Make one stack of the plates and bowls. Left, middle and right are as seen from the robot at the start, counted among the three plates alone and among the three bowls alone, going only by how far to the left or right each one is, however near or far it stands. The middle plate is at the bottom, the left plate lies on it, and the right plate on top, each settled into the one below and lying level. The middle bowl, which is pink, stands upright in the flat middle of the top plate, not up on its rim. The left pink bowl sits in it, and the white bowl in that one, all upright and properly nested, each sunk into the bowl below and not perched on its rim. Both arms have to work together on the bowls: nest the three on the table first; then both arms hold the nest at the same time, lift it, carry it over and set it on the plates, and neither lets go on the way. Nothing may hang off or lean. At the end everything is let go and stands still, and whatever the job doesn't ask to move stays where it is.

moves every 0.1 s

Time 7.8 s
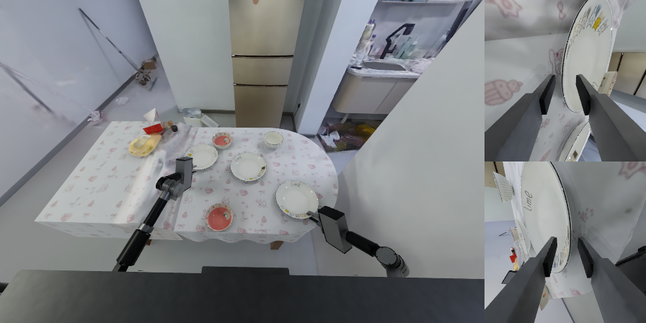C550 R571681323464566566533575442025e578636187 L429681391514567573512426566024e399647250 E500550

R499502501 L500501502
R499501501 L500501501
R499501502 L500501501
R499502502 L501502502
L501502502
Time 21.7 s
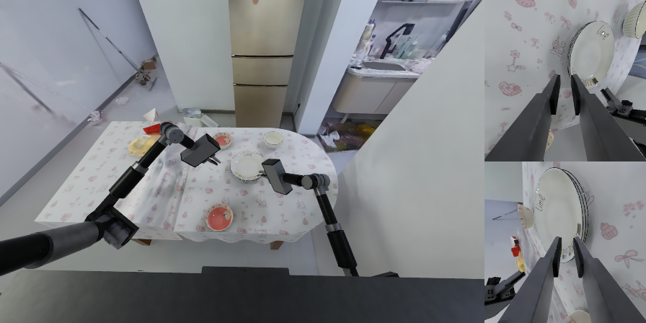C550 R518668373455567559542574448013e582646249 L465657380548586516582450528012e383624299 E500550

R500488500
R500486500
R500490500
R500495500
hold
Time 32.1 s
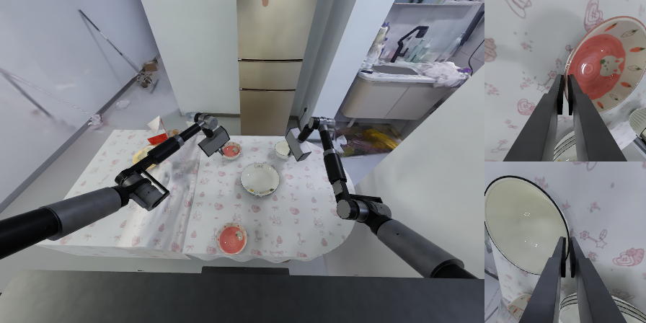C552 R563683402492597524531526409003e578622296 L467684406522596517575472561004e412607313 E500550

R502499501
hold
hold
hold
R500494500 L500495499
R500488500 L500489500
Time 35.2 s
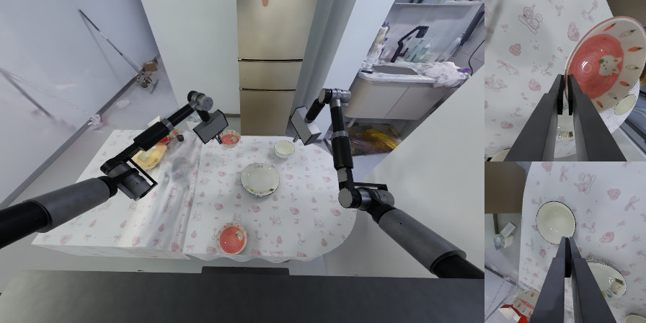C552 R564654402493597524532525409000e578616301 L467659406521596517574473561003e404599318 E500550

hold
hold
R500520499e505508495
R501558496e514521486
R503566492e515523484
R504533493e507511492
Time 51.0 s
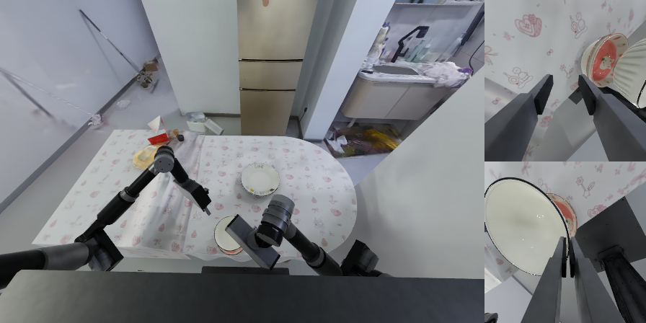C552 R496661281481597516573525437003e572649253 L459669313531591473569458441030e378639278 E500550

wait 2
R500506501
R499512501
R500513501
R501513501
R501513501e511501504
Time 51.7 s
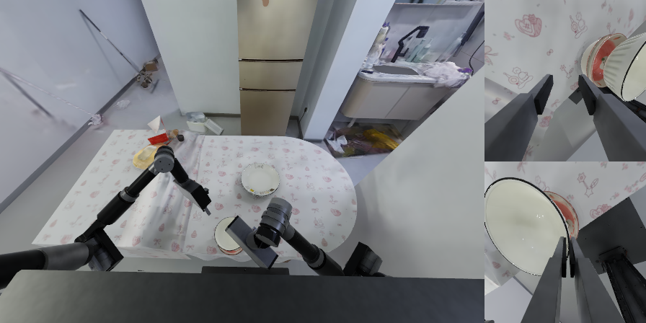C552 R495666281481597516573525436003e575650252 L459669313531591473569458441030e378639278 E500550

R500513501e511501504
R501513502501499500499
R501513500
R501514500
R500512500
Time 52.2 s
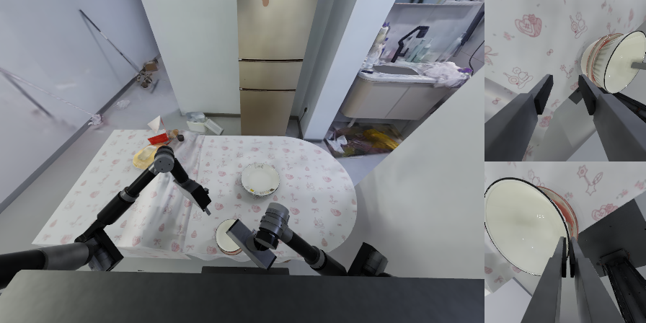C552 R495673282480597517573526437003e580651251 L459669313531591473569458441030e378640278 E500550

R501510500
R501507500 L505501496500500500504
R500504500 L509502492
R500503500 L510501491
R500502500 L508501493
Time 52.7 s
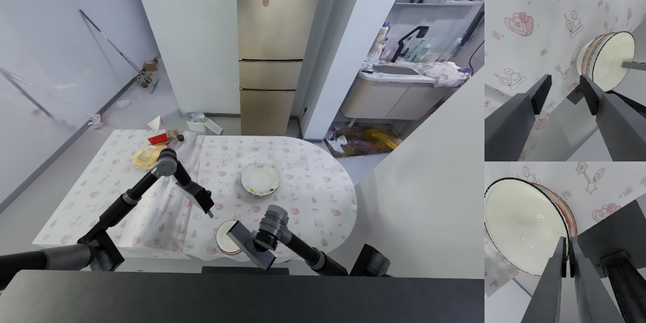C552 R495676282481597517573526437003e582652250 L462669310531591473569458441033e380640277 E500550

L509502493500501499505
L510502492500501499505e502500500
L510502491e502500500
L508501493
R500500499500500500540 L508502493499500500505
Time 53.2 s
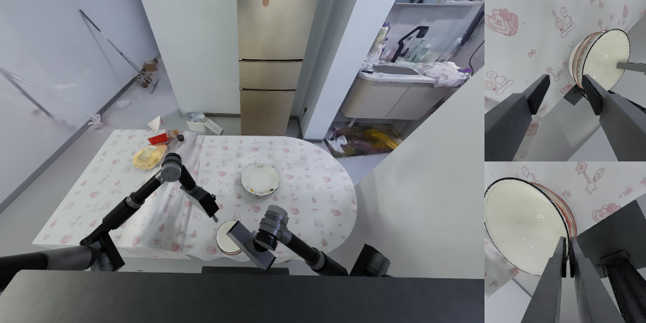C552 R495677282481597517573526437013e582652250 L467670306532591472568458441039e381641277 E500550

R500500500500500500540 L510503492499500500505
R501500500500500500522 L511503492
L508502494
L505505495
L505508496
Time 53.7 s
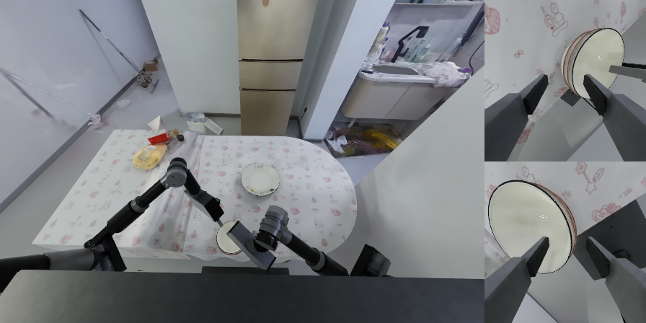C552 R495677282481597517573526437044e582652250 L471673303532590472568457441042e384643275 E500550

L504508495
L504507496
L504506497
R499502500501500501500 L503506497
R499504501502500503500 L502505498
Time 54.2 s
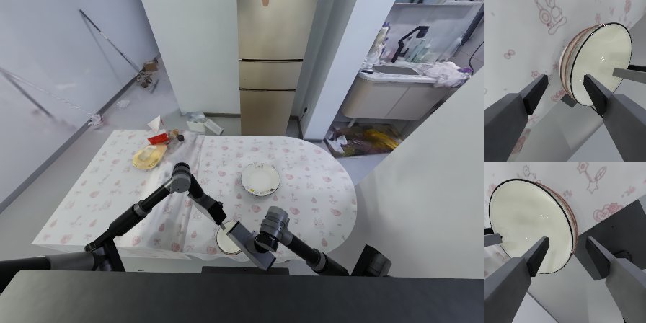C552 R495677282480596518573527437044e583652250 L473676301532590472569457441042e384644273 E500550

R500505500502500503500 L502505498
R501506500502500502500 L502505498
R500505500502500502500e506503487 L501504498
R501504500502500502500e505503486 L501504499
R500503499 L501503499
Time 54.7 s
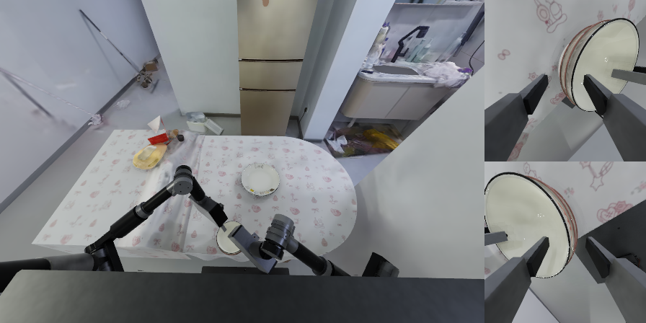C552 R494680282475594522572533439044e587654244 L474679300532590472569457441042e384645272 E500550

R500503499501500501500 L501502499
R500502500502500502500 L501502499
R501502500 L501502499e504503494
R500503500501500501500 L501502499e505503494
R499502500e503502489 L502502499
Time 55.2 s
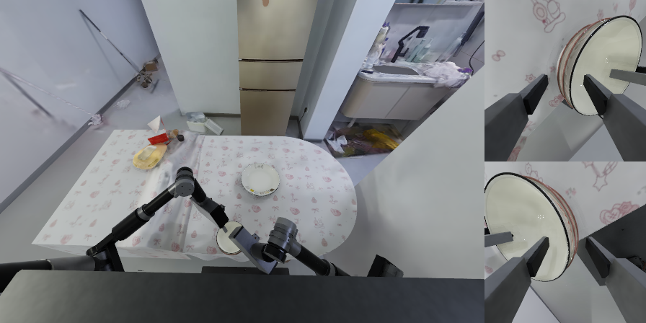C552 R494681283472593524571537440044e590654243 L475680300532590472568457441042e386646270 E500550

R501502500501500501500e502502487 L501502499
R500502499501500502500 L500502499
R500502499 L500502499
R500502500501500501500 L501502499
L501502500
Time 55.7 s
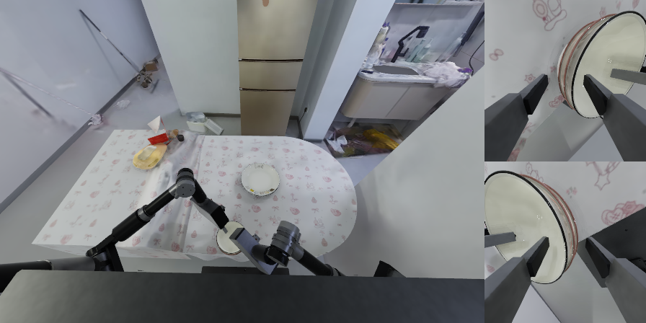C552 R494682283470592526570540441044e591655239 L475681299532590472569457441042e386646270 E500550

R501502500501501501500 L500502500
R500502500501500502500e503501489 L501502499
R500502499e502501489 L501502499e504503495
R500502500500501501500 L500501499e504503495
hold
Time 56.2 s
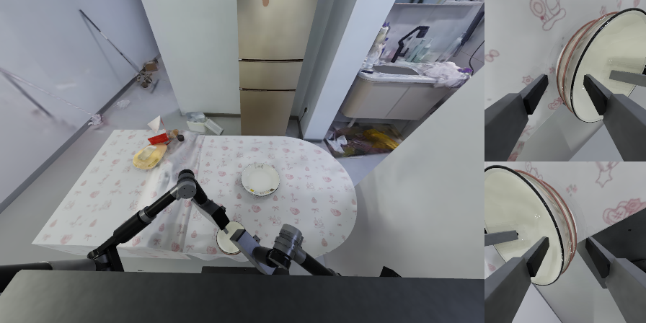C552 R494683282468591527569542441044e593656235 L476682299532590472568457441042e387647268 E500550

hold
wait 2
R501499500500500500495 L500501501501499500495
R502499500501500501495 L500502501501499500495
R501499500501500501492 L499501500500500500492
R501500499500500500492 L500500500500500500492
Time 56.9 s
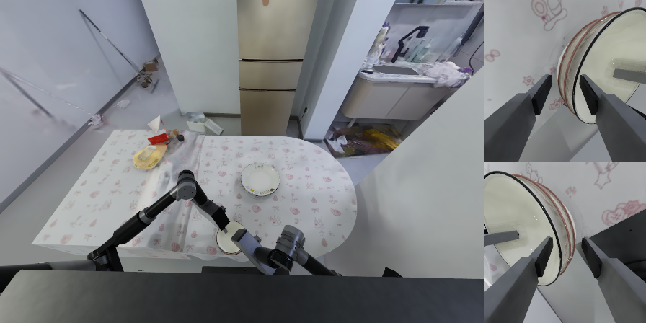C552 R495683283467590528569543441034e594656235 L475683299532591473569458441031e387647268 E500550

R500500499500500500492 L500500500500500500492
R500500500500500500492 L500500500500500501492
R500500500500500500492 L500500500500500500492
R500499500500500500492 L500499500500500500492
R500493500500500500492 L500494500500500500492
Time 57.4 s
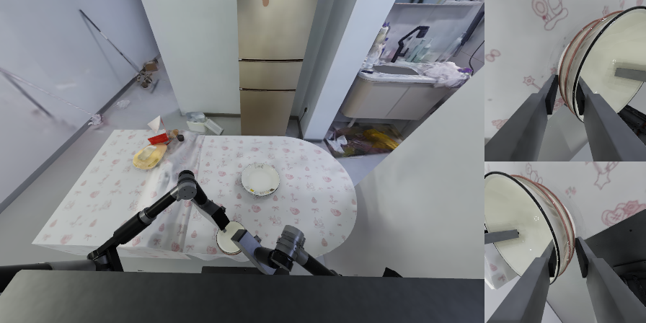C552 R495683282467590528569543441018e594656235 L475683299532591473569458441017e387647268 E500550

R500488500500500500492 L501488500500500500492
R499492500500500500495 L500491500500500500495
R499491500500500500495 L500491501500500500495
R500487500500500500506 L500487501500500500506
R500487501e492499499 L500487501
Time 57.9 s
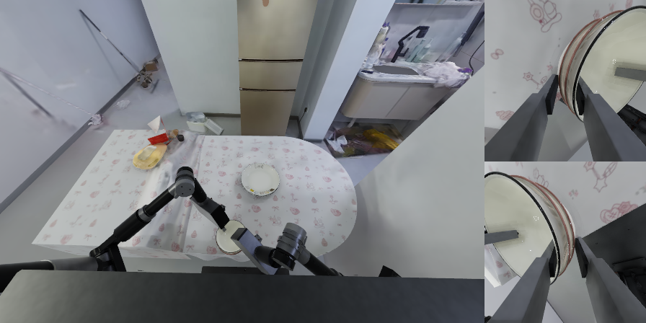C552 R495677282468590528569543441018e591655236 L476677299532591472569458441017e388646270 E500550

R499487500e491499499 L500487501
R499486500 L500486500
R500485500 L500485500
R499490500 L501491501
R499491500 L501491501
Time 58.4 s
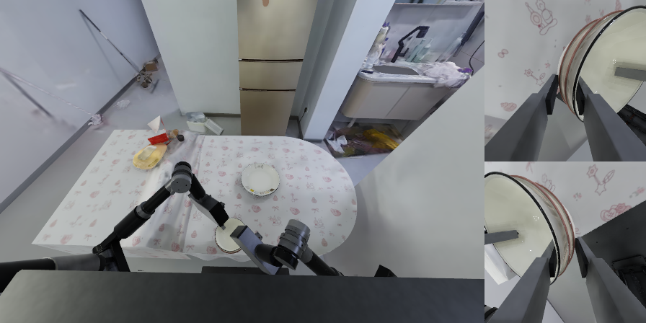C552 R495671282468590528568543441018e587655237 L476671298532591472569458441017e390645272 E500550

R500488500 L500487500
R500485501 L500485501
R500490500 L500491501
R499497500 L500497501
hold
